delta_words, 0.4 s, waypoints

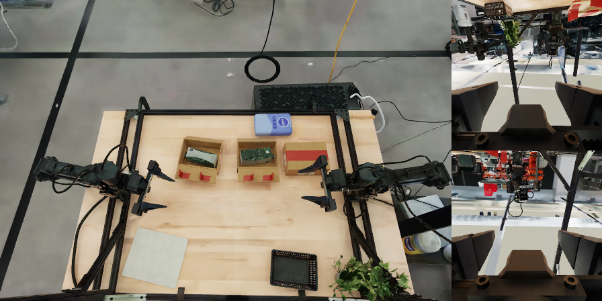R 236 864 267, -100 -1 -5, 5 5 -100, 80. L -208 863 239, 97 2 -24, 24 -7 97, 80. Camera 1059, -2 91 41, 100 2 0

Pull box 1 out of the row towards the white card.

L right 10 up 5 away 20 tipaway 19 ccw 2 tipleft 10
